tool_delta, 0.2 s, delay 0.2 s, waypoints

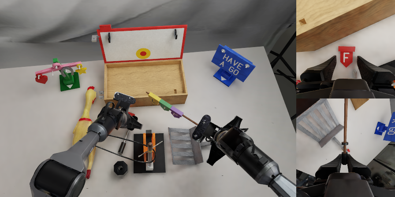R 237 735 201, 17 94 30, 54 -34 77, 14. L -89 873 321, 13 94 32, 93 0 -37, 57. Camera 899, 0 90 43, 100 0 0

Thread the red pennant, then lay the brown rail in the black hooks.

R499499500501499500486 L499498511500500502499
